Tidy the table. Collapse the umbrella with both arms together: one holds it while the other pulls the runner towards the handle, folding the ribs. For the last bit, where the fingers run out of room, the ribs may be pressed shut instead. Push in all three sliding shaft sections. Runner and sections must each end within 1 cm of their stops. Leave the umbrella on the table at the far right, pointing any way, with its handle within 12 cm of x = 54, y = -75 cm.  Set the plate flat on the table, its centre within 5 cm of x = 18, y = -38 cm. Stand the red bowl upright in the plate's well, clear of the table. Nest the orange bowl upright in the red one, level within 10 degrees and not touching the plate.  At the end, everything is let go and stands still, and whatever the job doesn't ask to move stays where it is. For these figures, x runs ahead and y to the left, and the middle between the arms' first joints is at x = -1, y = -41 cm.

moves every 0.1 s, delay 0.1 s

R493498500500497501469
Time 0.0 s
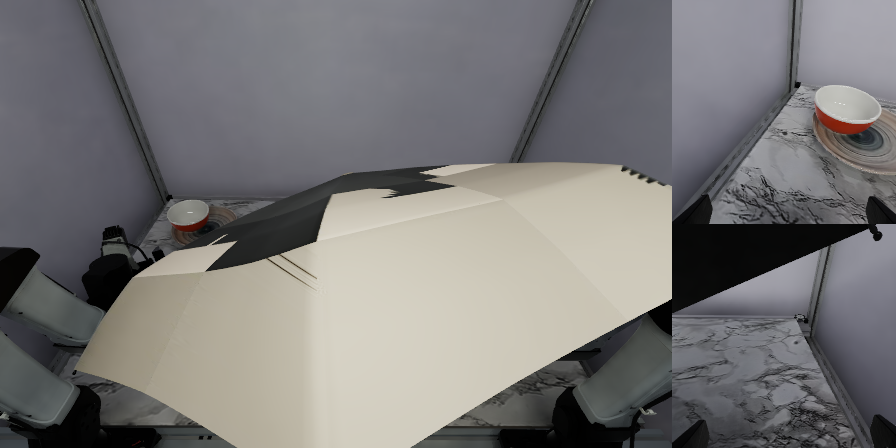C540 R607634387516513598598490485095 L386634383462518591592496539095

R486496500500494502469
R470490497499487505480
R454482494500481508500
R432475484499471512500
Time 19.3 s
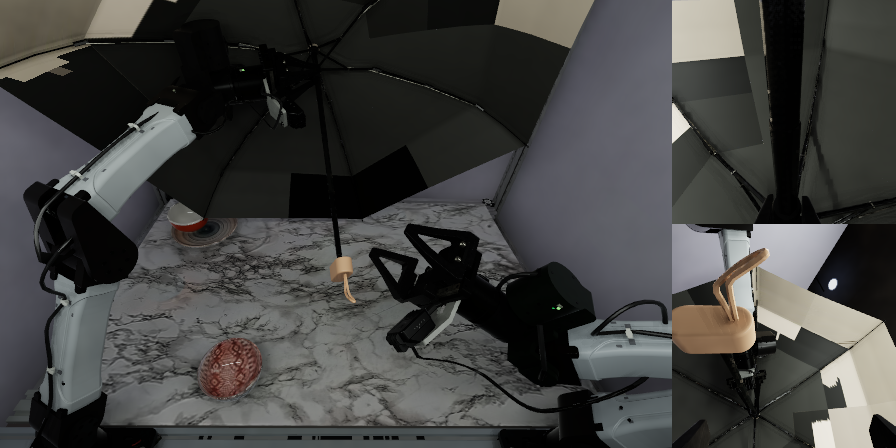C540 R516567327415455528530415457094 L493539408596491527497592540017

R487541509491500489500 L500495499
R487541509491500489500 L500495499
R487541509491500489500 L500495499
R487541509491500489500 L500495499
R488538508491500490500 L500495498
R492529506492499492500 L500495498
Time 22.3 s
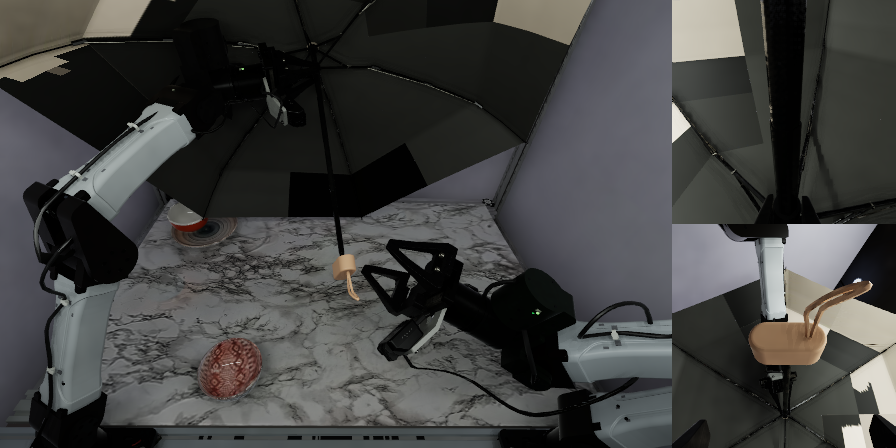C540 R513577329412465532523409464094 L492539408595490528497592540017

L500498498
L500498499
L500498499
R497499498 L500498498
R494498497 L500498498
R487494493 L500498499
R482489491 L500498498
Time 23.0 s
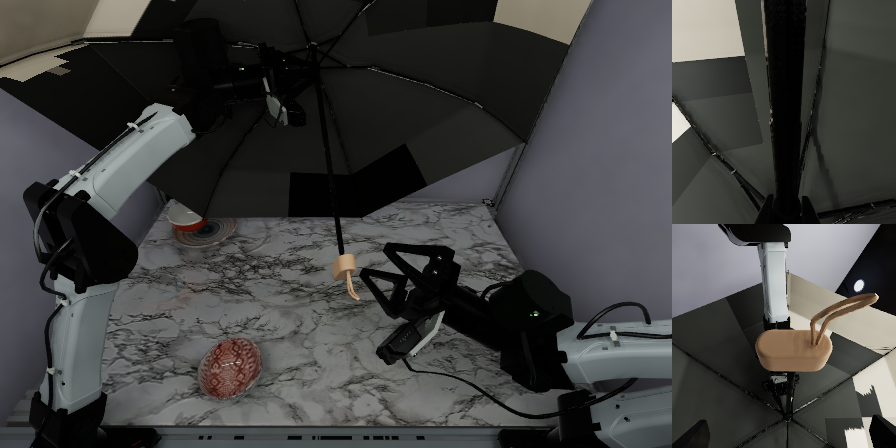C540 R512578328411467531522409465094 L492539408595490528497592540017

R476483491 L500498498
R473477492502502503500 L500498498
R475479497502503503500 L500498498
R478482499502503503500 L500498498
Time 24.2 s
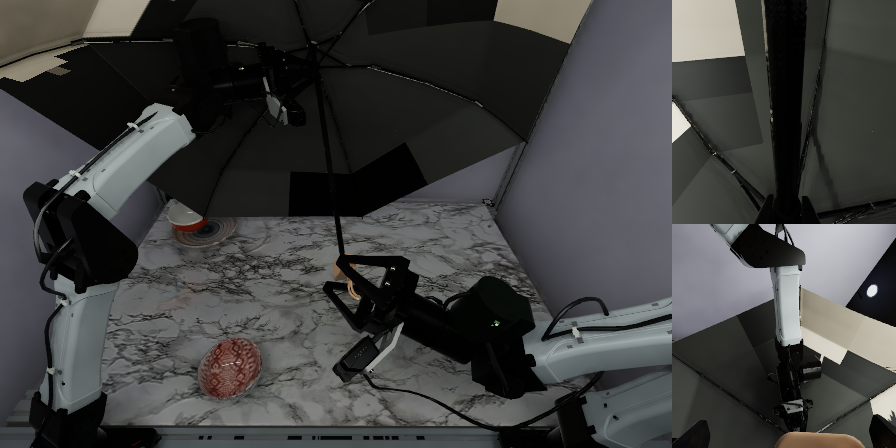C540 R498580323410472532518407468087 L492538408595490528498592540017

R502478500504501506460
R501481500504501505460
R501482501503501504460
R501483501503501504460
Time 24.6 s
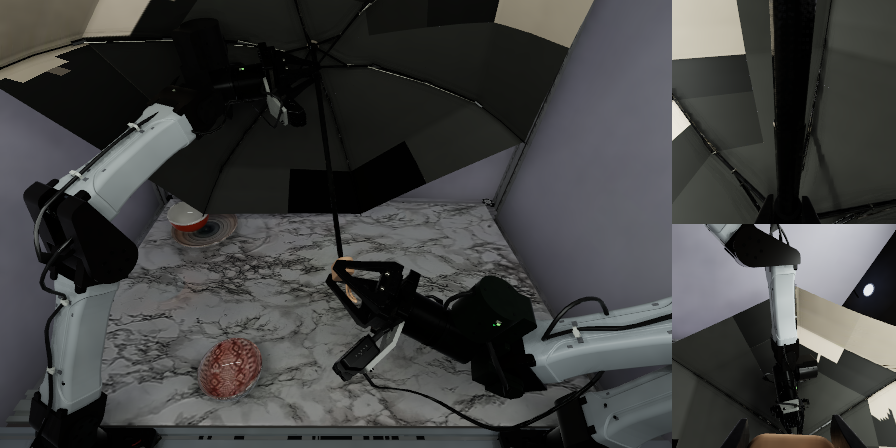C540 R499578323410470532520407468048 L492538408595490528498591541017

R501482501503501504460
R501482501503501504460
R505476509502504505490 L506502491497504501490
R508470518501507507490 L511504483495508502490
R513460531499510507490 L518507474493511502490
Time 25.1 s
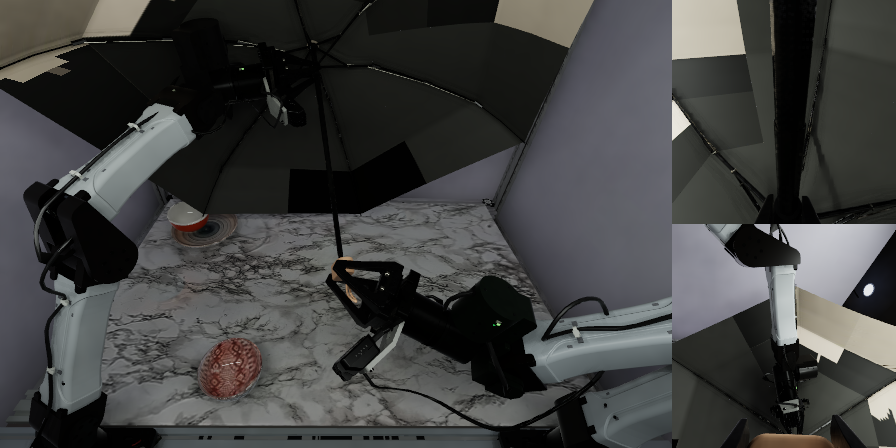C540 R498578323410470532520407468048 L492538408595490528498591541017

R517451542498512507490 L525509465492514502490
R520445551497512506490 L530510458492516502490
R522444555498512505490 L535508452492517502490
R524445555498512505490 L534504448493517502490
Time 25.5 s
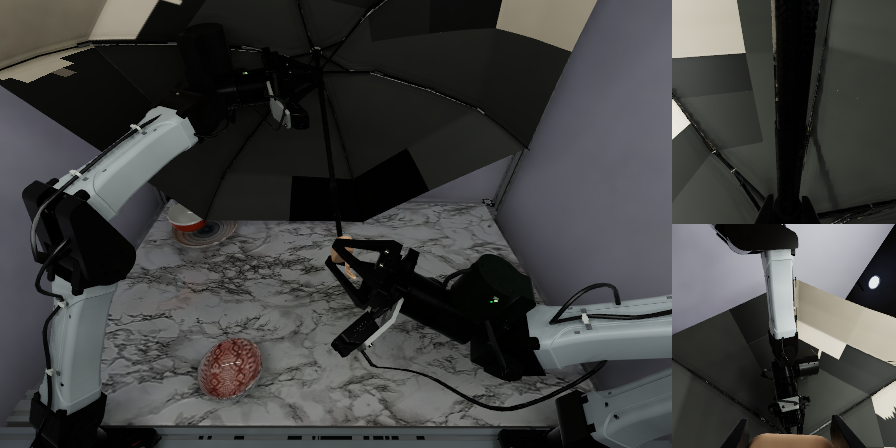C540 R499572329411472535519406472048 L495541407596491528498593536017

R524447553498512504490 L532501448494517502490
R524449551498511503490 L529498446494517501490
R524451551498511502490 L528496445494517501490
R524452551498510502490 L528495443494518501490
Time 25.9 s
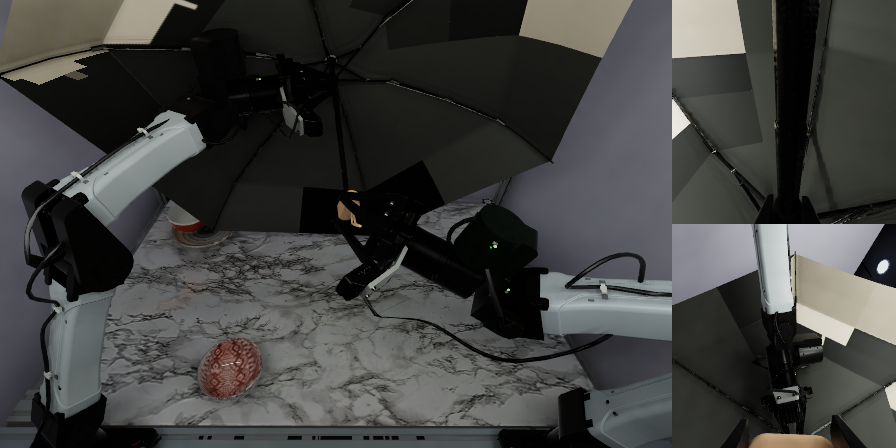C540 R501563341412474539518404476048 L501542401597492525500595531017

R524454552498510501490 L527493441495519501490
R523457552498510501490 L526492440495519501490
R522459551497510501490 L525492439495519501490
R523466546497510501490 L525494438495518501490
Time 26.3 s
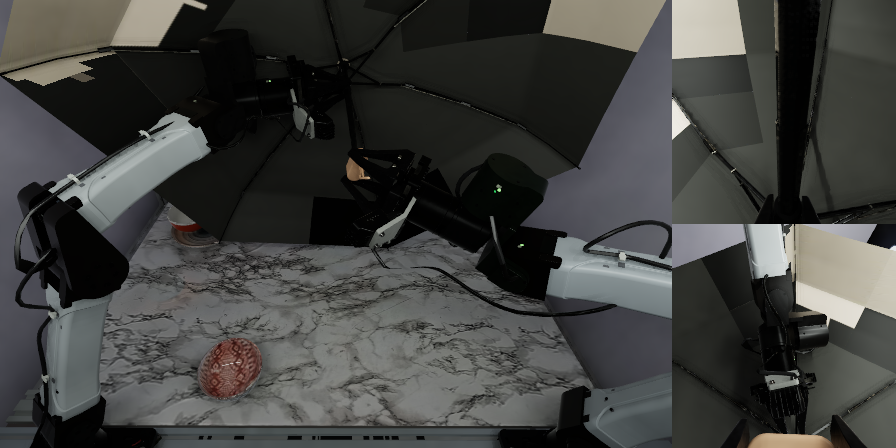C540 R503553352412477542516403480048 L507541394597492522502596526017

R525471541497510501490 L526495436495517501490
R527480537497511501490 L527497433495516500490
R528486535496511500490 L528498430496516499490
R528491535497512500490 L528498430497513499490
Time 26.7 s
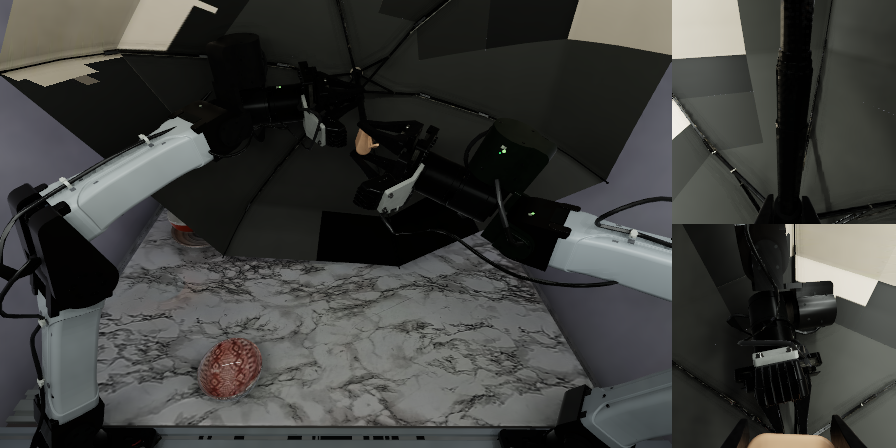C540 R507547361414480547516402487048 L513543384598494520503598519017

R528493534498513500490 L527496431498511498490
R530494538499515500490 L530496426500511498490
R532494543500518500490 L534497421501511498490
R532494544500519500490 L534496424502513498490
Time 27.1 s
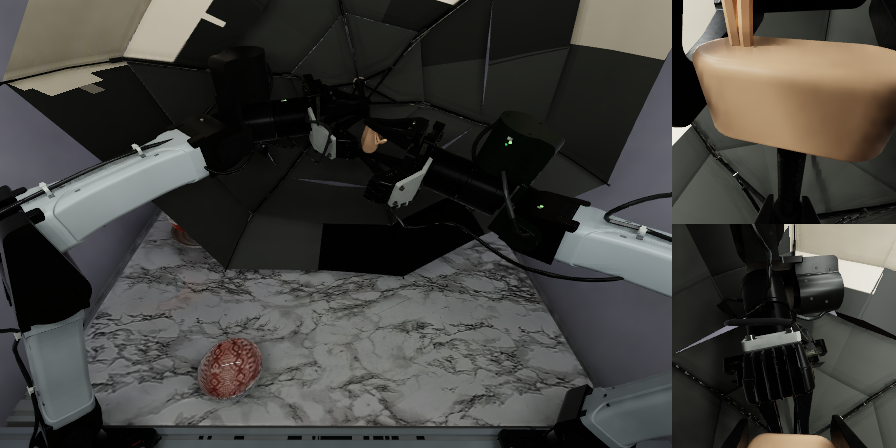C540 R509548361412482544515402491048 L514544380596494528502599515017

R530494544501520500490 L532495428502515498490
R527495541501520500490 L528492435503517498490
R524496537501519500490 L523490442503518498490
R522494535501518500490 L521490444504519498490
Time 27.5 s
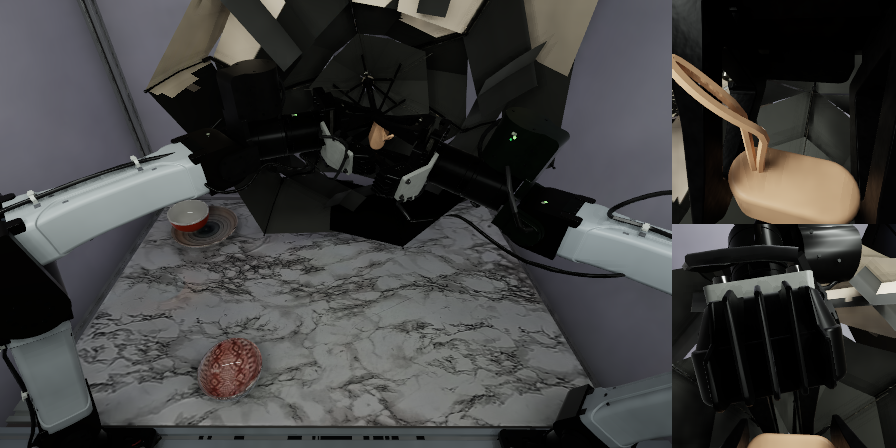C540 R512548364413483546515401492048 L518546374595494532502599513017

R522494536501519500490 L521491443505520498490
R517485527502514500490 L515497457505516498490
R513477518504510500490 L511502471505511498490
R509469508506505501490 L505506483505507498490
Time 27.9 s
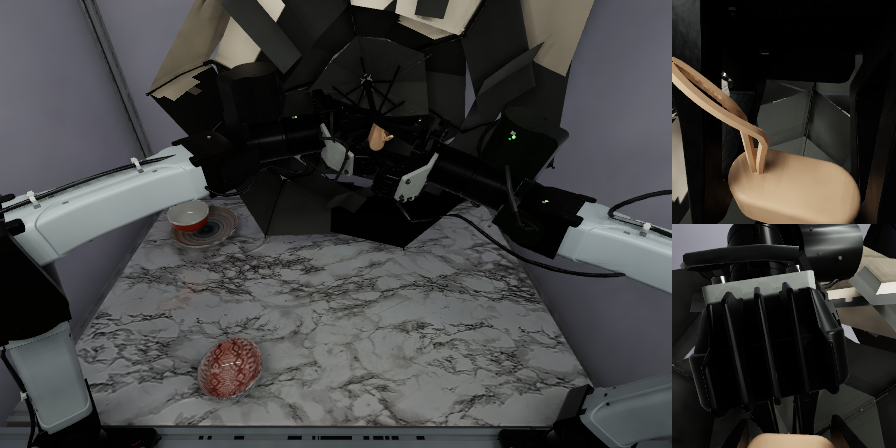C540 R511548364413485546514401493048 L517547374594493533503599512017

R506461499508501502490 L501510496506503499490
R508461500508502504490 L504510495506503501529
R510461500509503506490 L506509494507504503529
R512461499509503507490 L508509493507505504527
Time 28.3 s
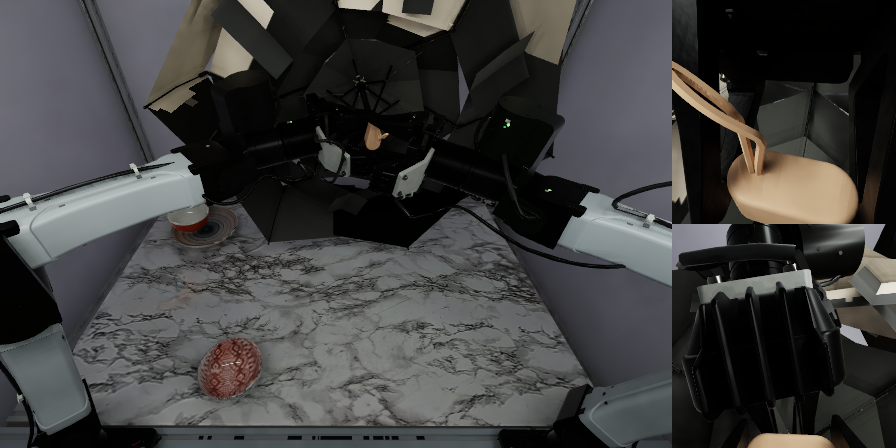C540 R510548365411490545509401496048 L516547374593489534507599511031

R512462498510503507490 L507508494506504504500
R512461497510502507490 L507508495506504503500
R512460497511502508490 L507508496506503503500
R512459497511502508490 L507508496506503503500
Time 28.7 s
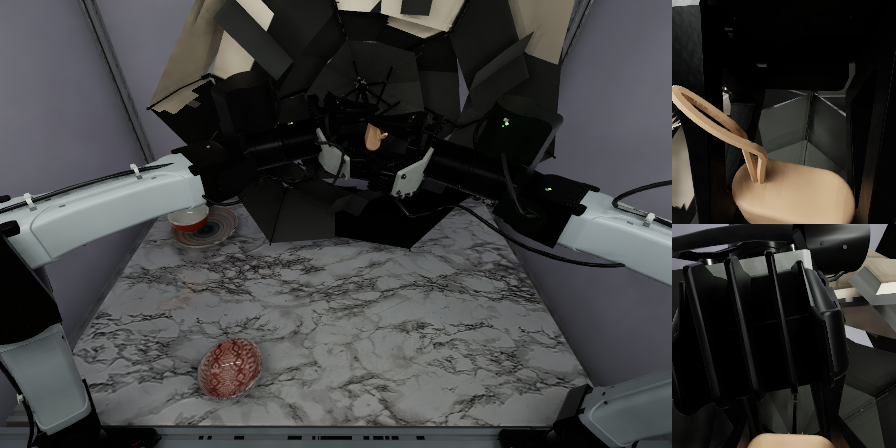C540 R510549365412491546508400497048 L516547373594489533507599512045

R512459496511502508490 L500509492506502503500
R512459496511502508490 L494511489506502503500
R512459496511502508490 L477512481505500503500
R512459497511502508490 L462508476506497502500
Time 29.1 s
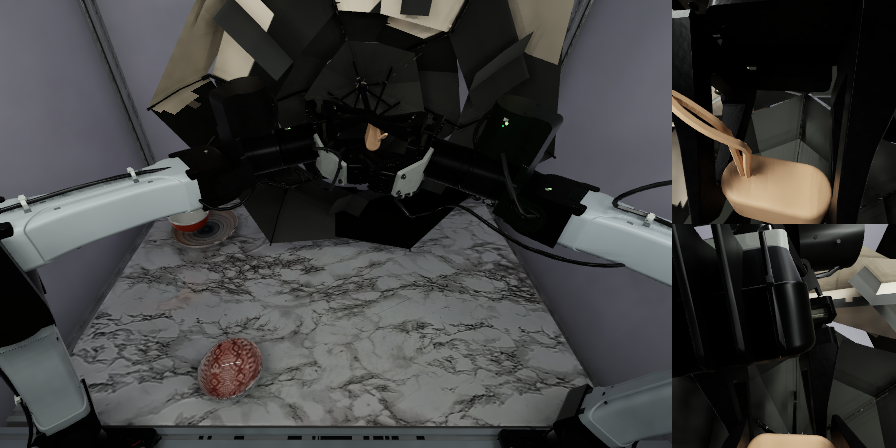C540 R510549365412491546508400497048 L514551371594491533505599510045

R512459497511502508490 L445500466507493502500
R511461496511502508490 L436492460507489502500
R510467496510501507490 L436488462507486502500
R509469496509501507490 L441493466505484504500
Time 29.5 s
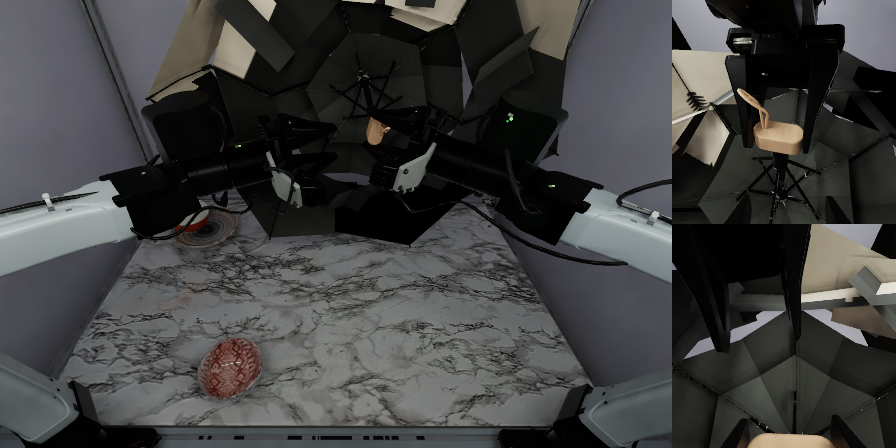C540 R511546365412490546509401495048 L493546356591487539508599514045

R509469496509501507490 L466507485502487507500
R509469496510501506490 L491522500500492510500
R509469496510501506490 L509532514498495512500
R509469496509501506490 L516537518498497513500
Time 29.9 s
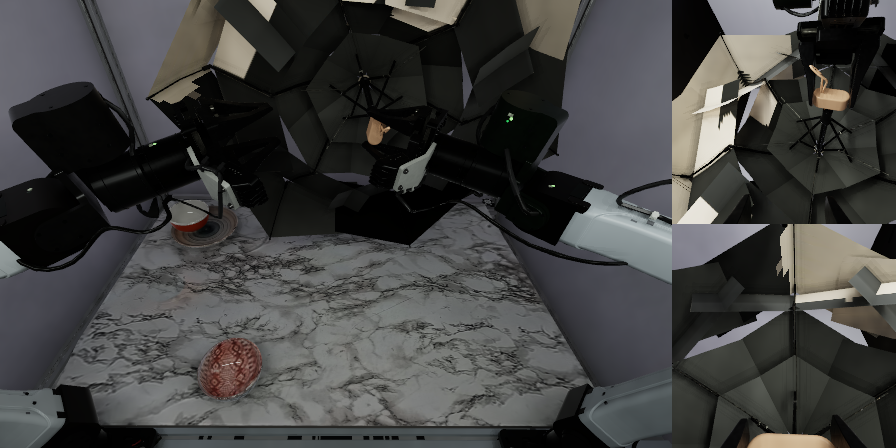C540 R511546365412490546509401495048 L481539348587482547511598518045

R509469496509501507490 L516533515499498511500
R509469496509501507490 L515528512500499510500
R509469496510501507490 L514525511500499509500
R509469496510501507490 L514523511501499509500
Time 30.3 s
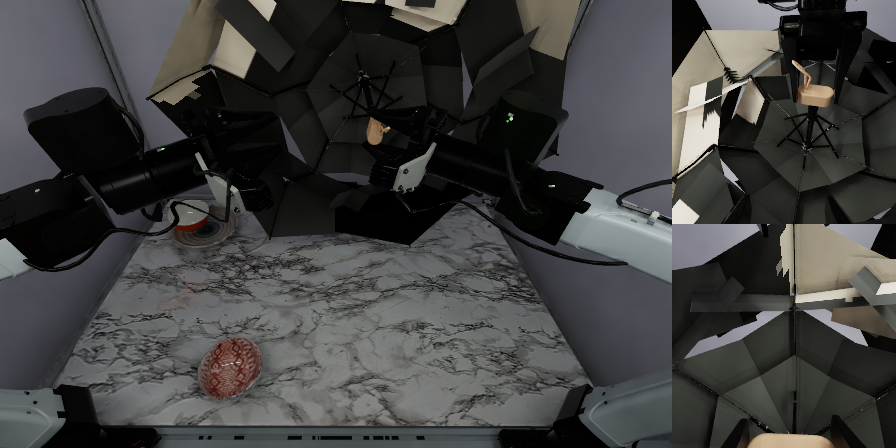C540 R511546365412490546509401495048 L481542350586485549508598516045

R509469496510501506490 L514523510501499509500
R509469496509501506490 L514523510501500509500
R509469496509501506490 L515523510501500509500
R509469496509501506490 L515523509500500509500
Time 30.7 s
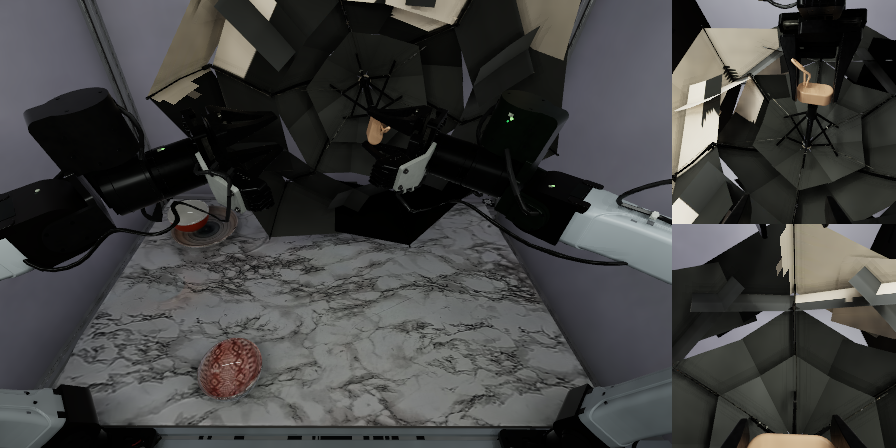C540 R511546365412489546509401495048 L481542350586485549507598516045

R509469496509501506490 L515523509501500509500
R509469496509501506490 L514523509501500509500
R508472496509501506490 L514522509501500509500
R506478496507501505490 L514522510501500509500
R504487496505500503490 L514522509501500509500
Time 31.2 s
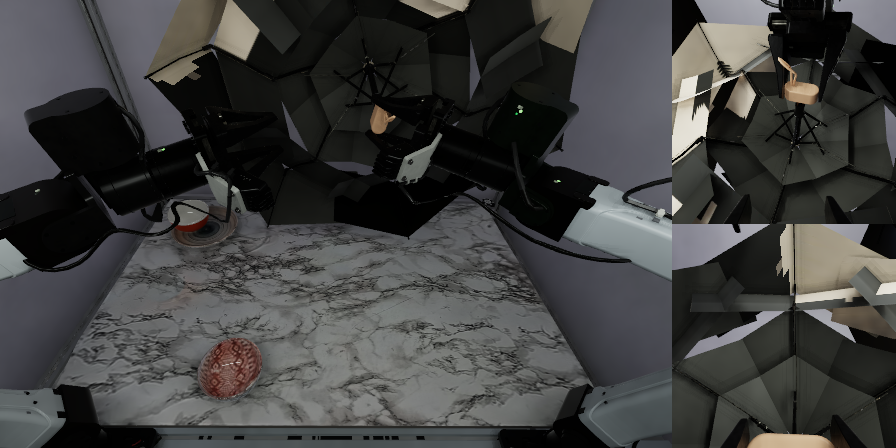C540 R512541365413484547513401491048 L481542350586486549507598516045

R503492496504500502490 L514522509501500508500
R503493497503500501490 L514522510501500508500
R503493497503500501490 L514522509501500508500
R503495497 L514522509501500508500
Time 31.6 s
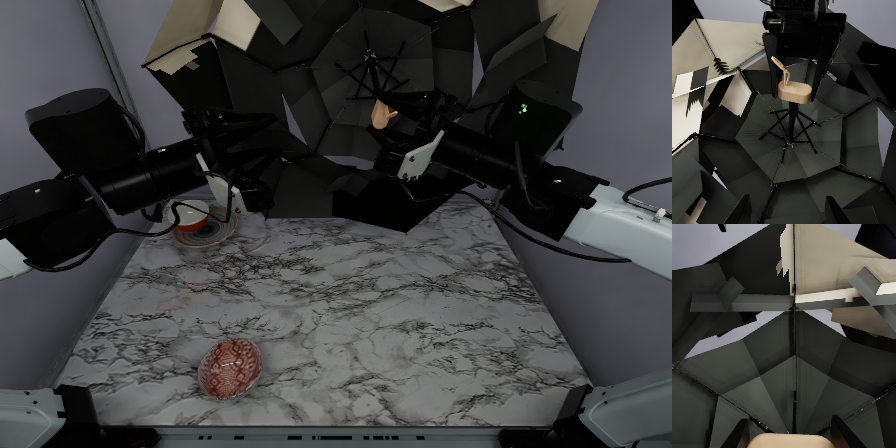C540 R512540365413482547514402490048 L481542350586486549507598516045

R502495497 L514521509501500508500
R502495496 L514521509501500508500
R502495496 L514521509501500508500
R502495496 L514521509501500508500
R502495496 L514521509501500508500
R502495497 L513519508501500508500
R503495497 L508513505501500506500
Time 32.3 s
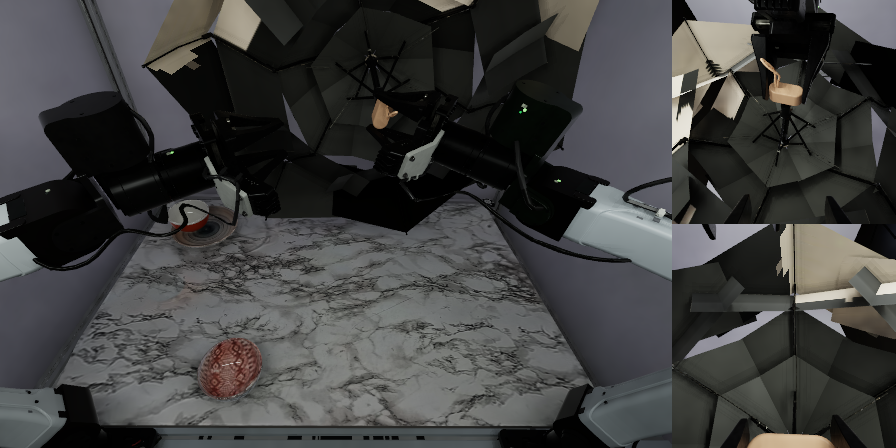C540 R512540365413482547514402489048 L483545352586489549503599516045

R503495497 L503506501501500503500
R502496497
R502496497
R502496497
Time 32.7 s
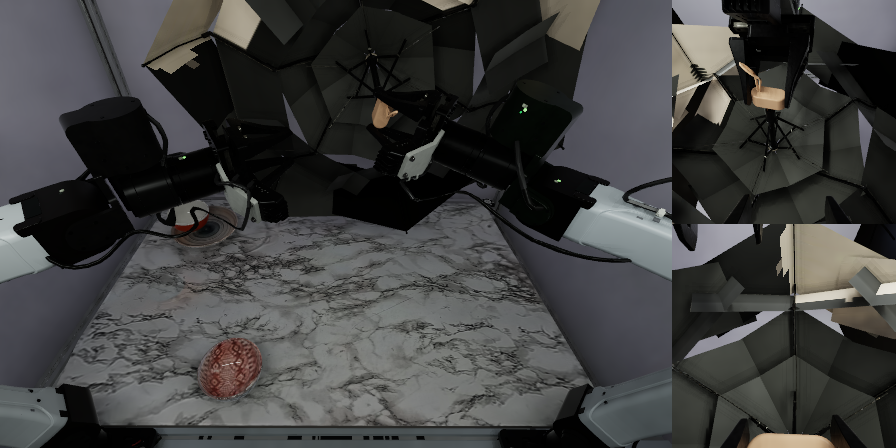C540 R512540365413482547514402489048 L485548352587492550500599516045

R502496497
R502496497
R502496497
R502496497
R502496497
R501497497
R501499498
hold
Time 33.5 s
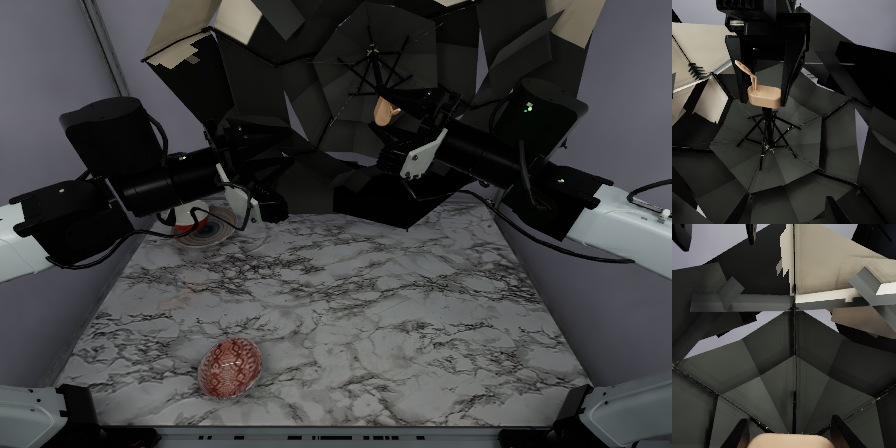C540 R513538365414481546515402487048 L485548352587492549499599517045

R499502501
R498503501
R498503501
R498503501
R498503501
R498503501
R498503501
R499503501 L492498498500500500460
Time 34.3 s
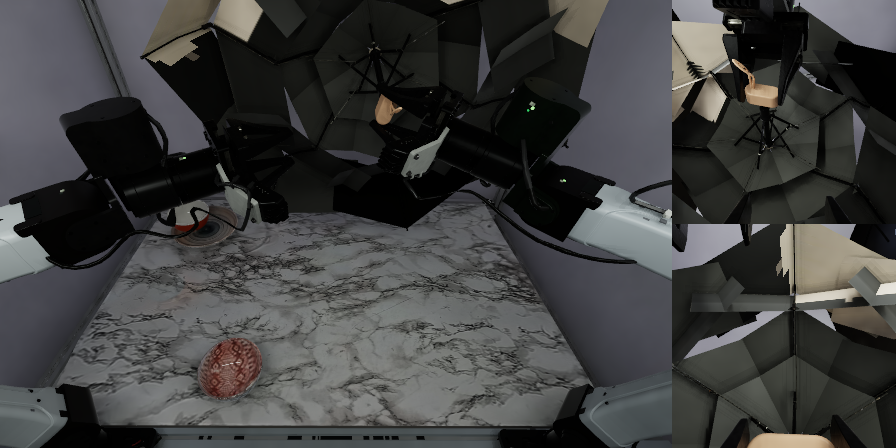C540 R513538364414480546516402487048 L485548352587492549499599517045

R499503501 L485496496500499500460
R499503501 L467492491500497501470
R498503501 L451489487500495502500
R498503501 L432485485500492503500
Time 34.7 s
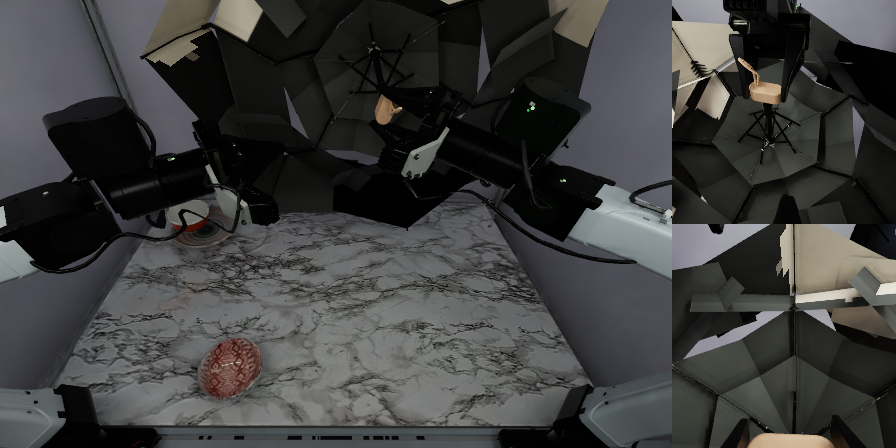C540 R513538364414480546516402487048 L480547350586492551499599517000

R499503501 L423485482499491505500
R499503501 L421487480497491507500
R499503501 L423487478496492508500
R499503501 L426481480496493508500
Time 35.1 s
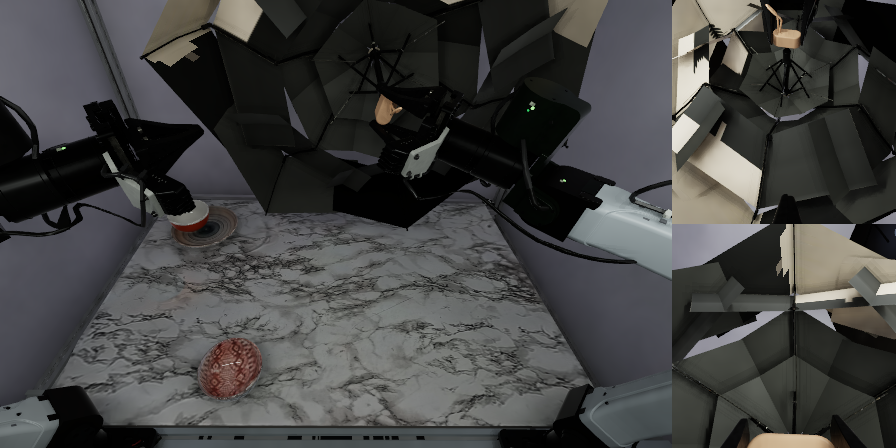C540 R513538364414480546516402487048 L455538345578490562496598520000

R498503501 L431481481495494508500
R499503501 L442478491494496508500
R499503501 L454477499493499507500
R499503501 L474480518492503506500
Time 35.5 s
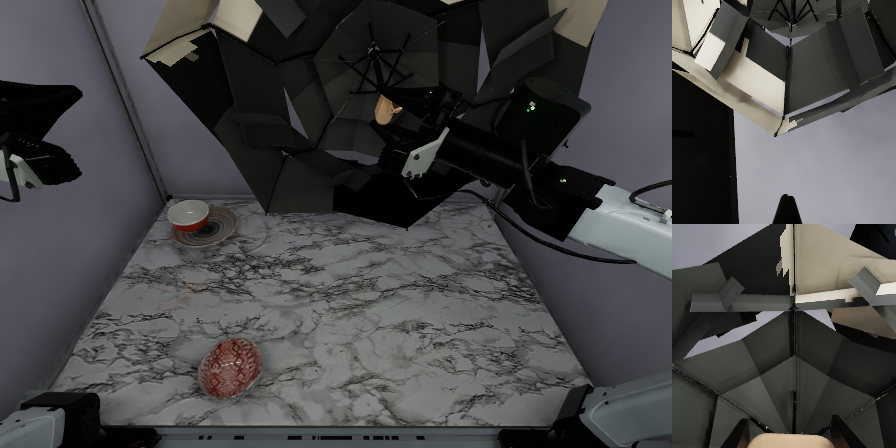C540 R513538364414480546516402487048 L427526342562491578486596522000

R499503501 L485483534492504504500
R499503501 L502490543492504502500
R499503501 L508493546494500501500
R498503501 L523498541496498501500
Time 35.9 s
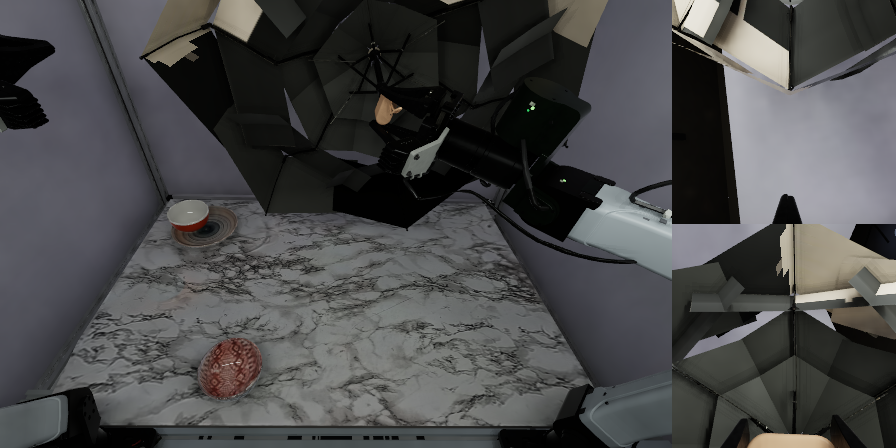C540 R513538364413480546516402487048 L422518352564498577482597518000

R498503500 L528501537498494501500
R498503500 L540504527499493501500
R498503500499499499490 L547506524500491501500
R497504500 L553508523501491501500
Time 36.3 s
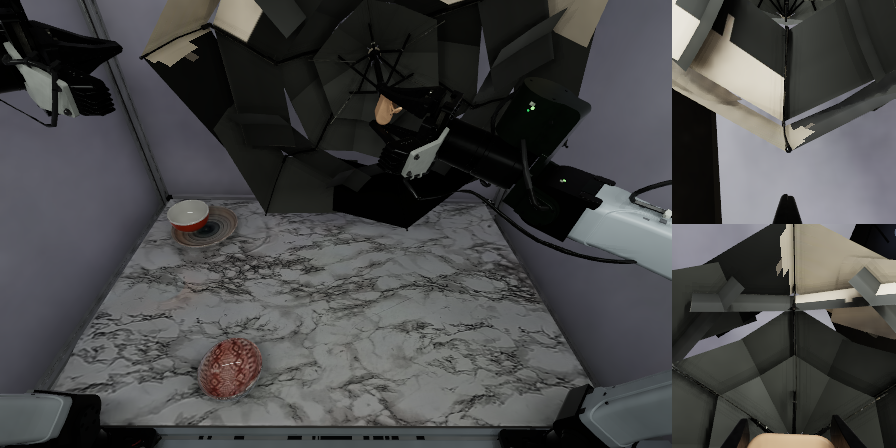C540 R513538364413480546516402487048 L436520360568502573481597515000

R497504500 L556513526501490501500
R496503499499498499490 L560519528499491502500
R496504499 L563521527498492502500
R495503498 L561520525499492502500
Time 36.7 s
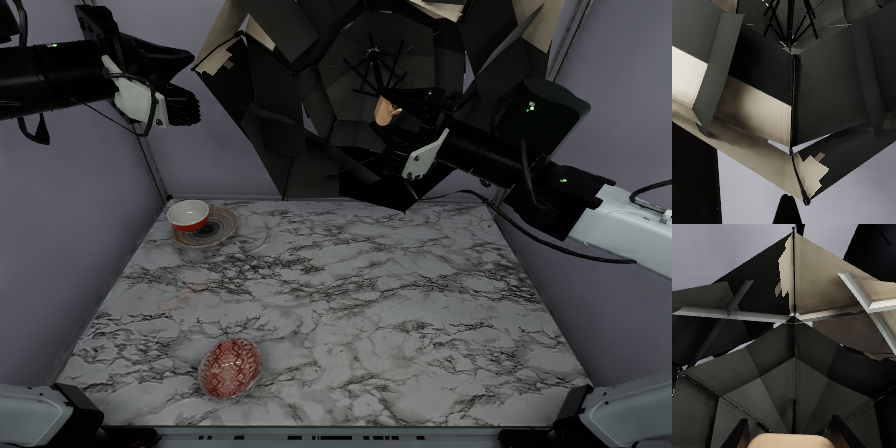C540 R513538364413481545515402487048 L457523362568502574480597516000

R495502498 L559519523499493502500
R495502498500498500490 L556516521500494501500
R494502497 L554514519500495501500
R493503496499497500490 L550507515501496500500
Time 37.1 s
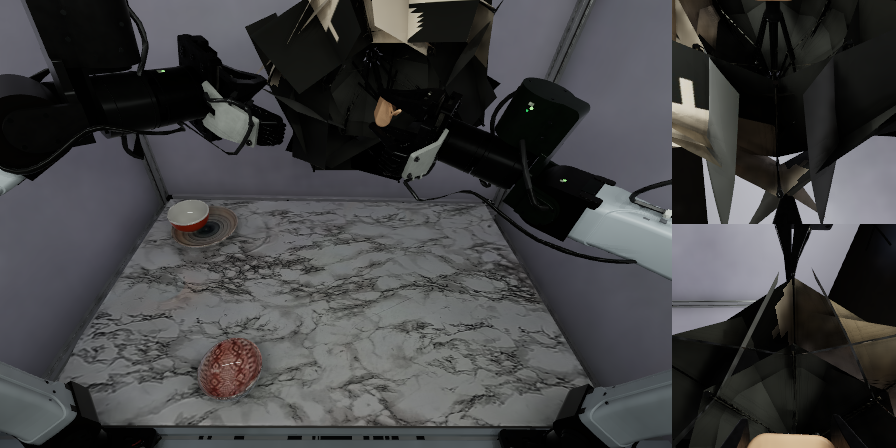C540 R513539364413481545514402487048 L478532367566507575475596513000

R493502496499496500490 L545501512502498499500
R493500494500496501490 L539506509
R491501490500494500490 L540510505500503500500
R492502488499493500490 L527509498500506501500
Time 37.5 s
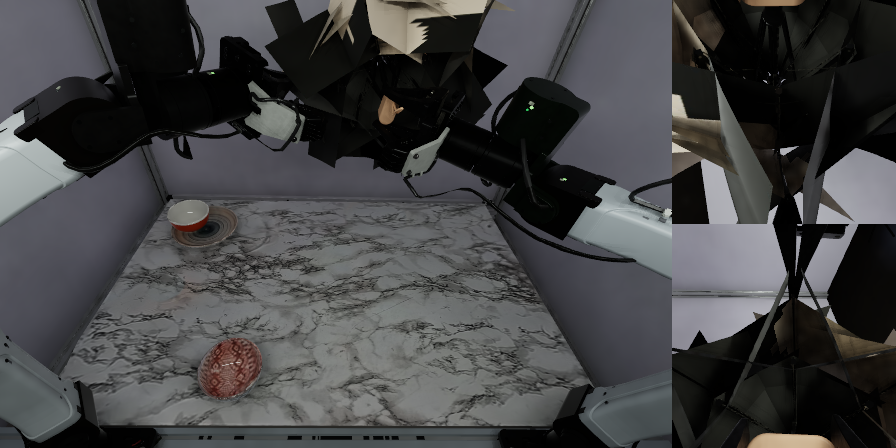C540 R515539367416481550514402486048 L485531372558505581475596513000

R495502488499492500490 L516506492499507501500
R501502489499492500490 L495499486500507500500
R509501492499494500490 L474492482500506499500
R516502497497497500490 L458491482498503496500
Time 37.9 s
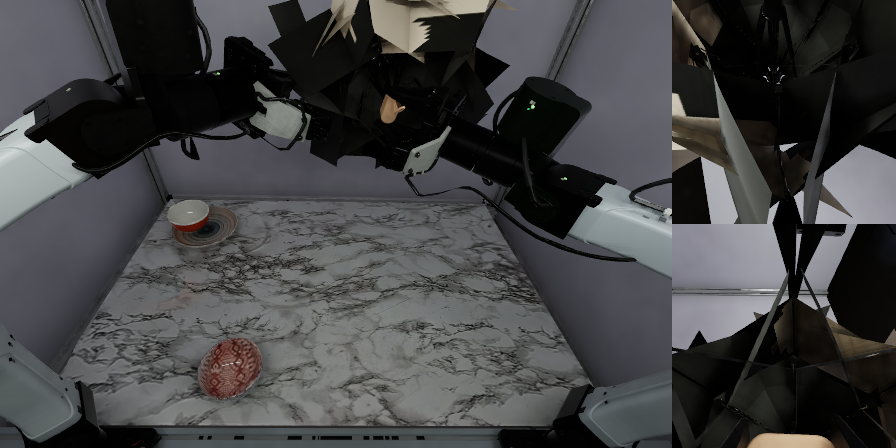C540 R515539367414482547513402486048 L485532370560505580475596513000

R523502502494501501490 L445487485495499492500
R525510509486505500490 L447501496488495484500
R522521514479507498490 L457519504480494478500
R520534520468510497490 L466545514469492470500
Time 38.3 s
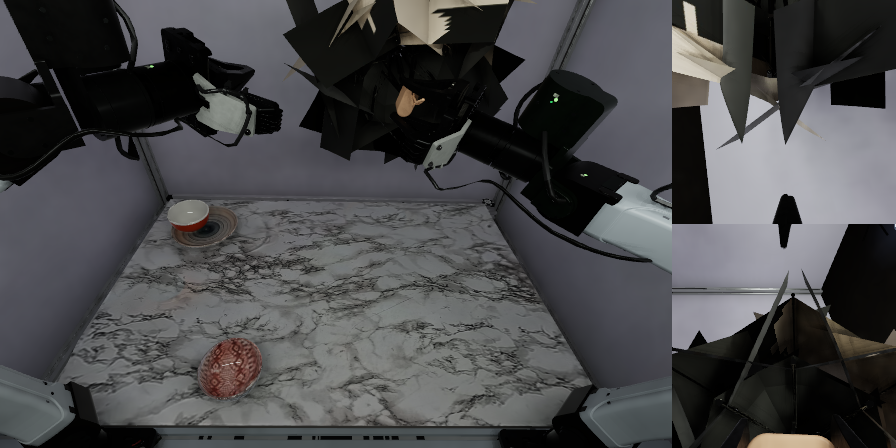C540 R522536368415480549515402487048 L469529366557503582482598509000

R522540527461513496490 L470557521462490462500
R527539530457516498490 L464566524457484451532
R531537533455518500490 L459568523455480442532
R530544535453519501490 L455566521456475435524
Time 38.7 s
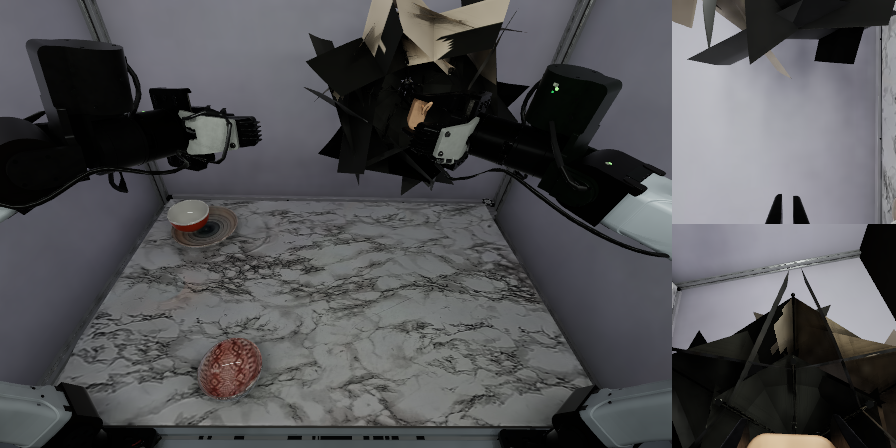C540 R528543373420498561513402515048 L458550373547519586512595473018

R528552536450518502490 L454562521459471431500
R527558535449517504490 L457560522462467429500
R529558533449517506490 L459560523464465428500
R532557532452519510490 L459560524467462428500
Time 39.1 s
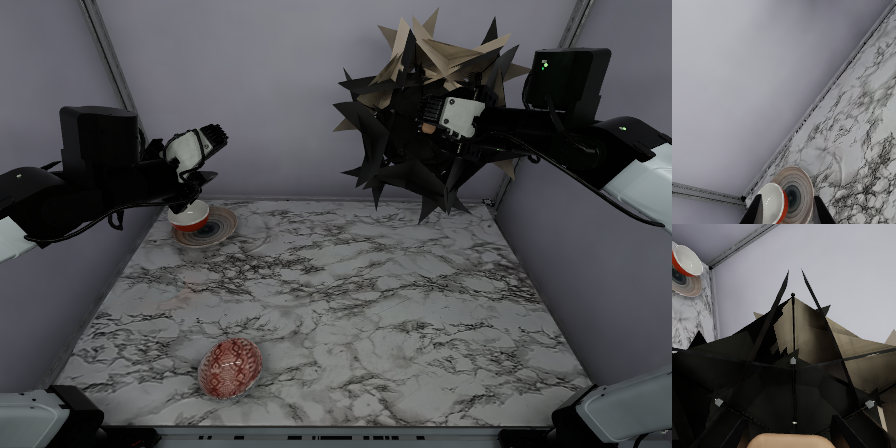C540 R537551384431522569521415548048 L442575379532534588569555453031

R533556532454519512490 L458560524469459428500
R536559535458521515490 L459559524473456428500
R537560539460523517490 L461560526475454429500
R539562543464525519490 L462564527477452430500
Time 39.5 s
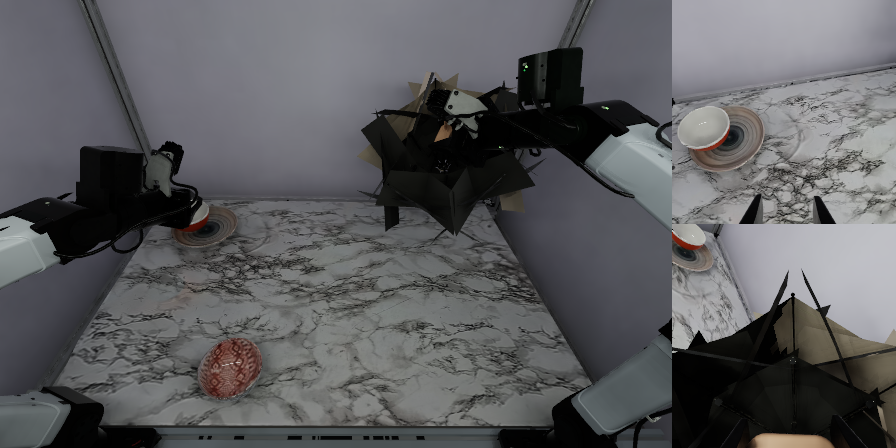C540 R549565397443543571542441569048 L427597384519547586598490484031

R540561546467526521490 L461565528479450431500
R540559547471526523490 L461564528482450434500
R539556547474527525490 L463561529485450437500
R534553543480525524490 L468559531489454445500
